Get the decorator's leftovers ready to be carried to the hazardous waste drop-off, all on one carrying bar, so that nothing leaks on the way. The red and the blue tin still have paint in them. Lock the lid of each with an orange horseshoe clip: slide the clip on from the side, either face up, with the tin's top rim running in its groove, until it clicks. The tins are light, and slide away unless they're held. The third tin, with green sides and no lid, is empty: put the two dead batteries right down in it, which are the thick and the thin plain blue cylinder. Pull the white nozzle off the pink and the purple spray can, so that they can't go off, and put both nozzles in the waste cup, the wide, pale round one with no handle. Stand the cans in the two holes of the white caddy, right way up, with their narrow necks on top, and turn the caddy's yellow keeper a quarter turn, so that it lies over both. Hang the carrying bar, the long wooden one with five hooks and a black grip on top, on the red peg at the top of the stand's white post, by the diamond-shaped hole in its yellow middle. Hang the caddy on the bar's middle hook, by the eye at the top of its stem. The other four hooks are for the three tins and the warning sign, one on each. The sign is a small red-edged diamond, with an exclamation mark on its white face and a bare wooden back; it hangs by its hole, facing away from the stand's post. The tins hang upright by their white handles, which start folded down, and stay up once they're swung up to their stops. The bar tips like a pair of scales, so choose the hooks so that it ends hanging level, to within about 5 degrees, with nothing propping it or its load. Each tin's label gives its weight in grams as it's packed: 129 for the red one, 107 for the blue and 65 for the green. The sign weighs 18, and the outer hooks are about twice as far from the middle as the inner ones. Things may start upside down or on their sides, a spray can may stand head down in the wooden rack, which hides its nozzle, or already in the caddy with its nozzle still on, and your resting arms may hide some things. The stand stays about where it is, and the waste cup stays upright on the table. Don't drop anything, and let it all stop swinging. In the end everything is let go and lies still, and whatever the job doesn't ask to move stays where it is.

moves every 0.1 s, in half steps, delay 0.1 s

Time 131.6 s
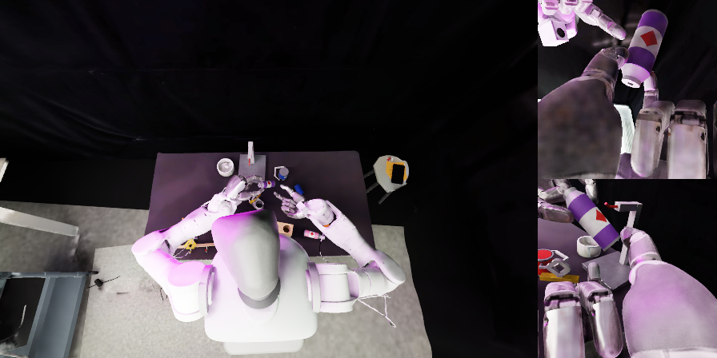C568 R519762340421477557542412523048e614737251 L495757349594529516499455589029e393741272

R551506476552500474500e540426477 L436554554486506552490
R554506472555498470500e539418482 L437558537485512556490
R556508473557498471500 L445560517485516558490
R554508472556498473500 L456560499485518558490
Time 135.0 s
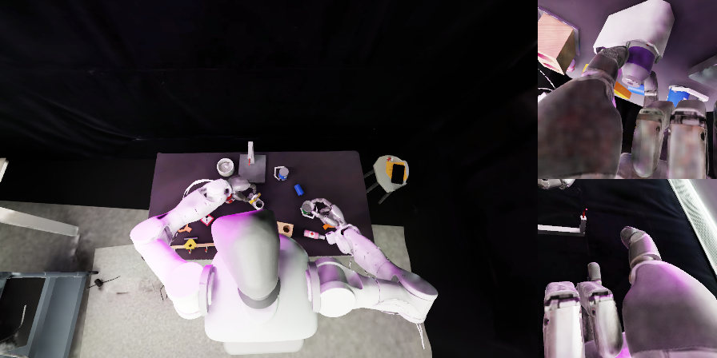C568 R557766323403486520488457411049e623715236 L483797346539590480547499588029e395732283

hold
hold
hold
L500500500499500498517
L500500500499500498517
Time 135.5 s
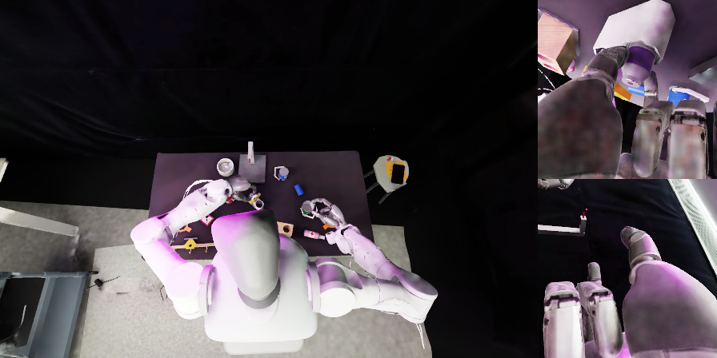C568 R557766323403486520488457411049e623715236 L483797346539590480547499588029e395733283

L500500500500500500515
hold
hold
hold
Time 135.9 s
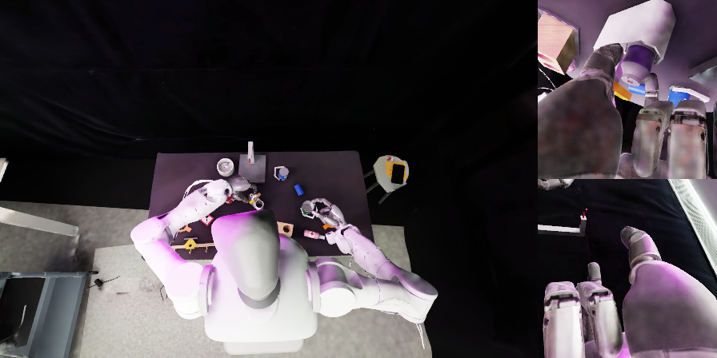C568 R557766323403486520488457411049e623715236 L483797346539590480547499588040e394732282

hold
L496468501
L493436504
L491434508
L493444504
L495470503
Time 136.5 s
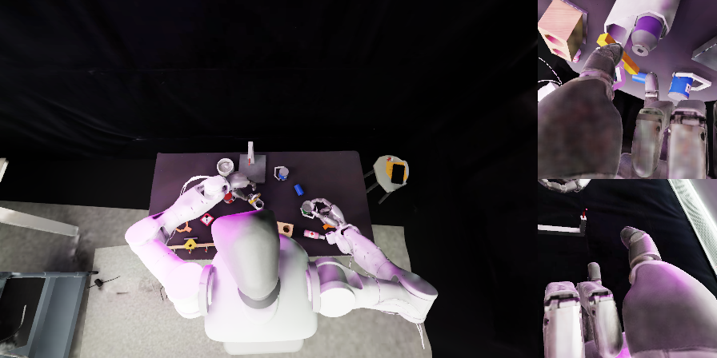C568 R557766323403486520488457411049e623715236 L482784347539590479548499588040e392729282

L498492501
hold
hold
R501514490503496484500
R503528482507492469500
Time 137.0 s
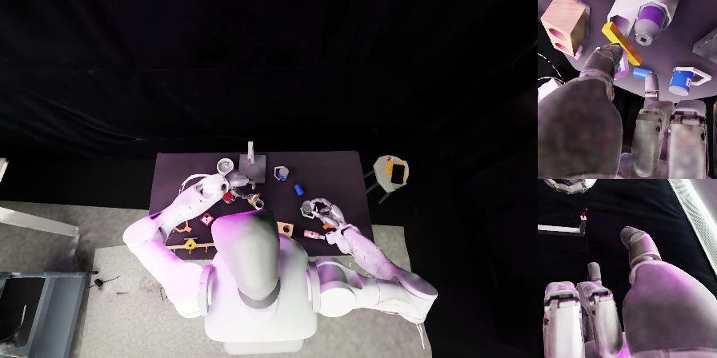C568 R557767322402490519487458410049e623713237 L482783347539590480548499588040e392728282

R504542472510486453500e505468504
R506552466511484443500e501476484
R508556465509484440500
R506556464510484438500
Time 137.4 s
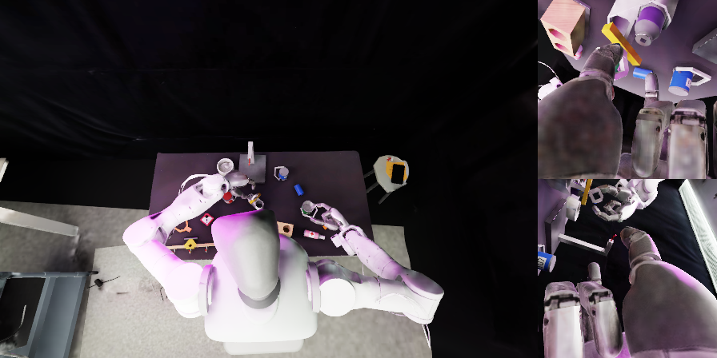C568 R558777315405529508483472405049e624708235 L482783347539590480547499588040e392728282

R506556464510484438500
R508554465512484439500e492498462
R506554464512484439500e494502465
R506552466512484439500
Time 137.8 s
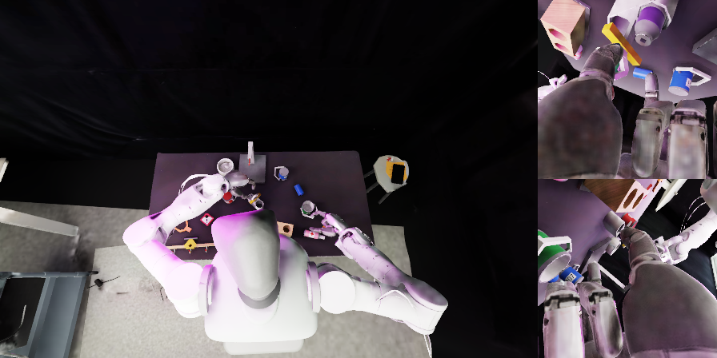C568 R559790307428569501486488402049e623706231 L482783347539590480547499588040e392728282

R505550468511484441500
R505548470510486445500
R503536476508490461500e497510495
R501524482504492472500e497516489
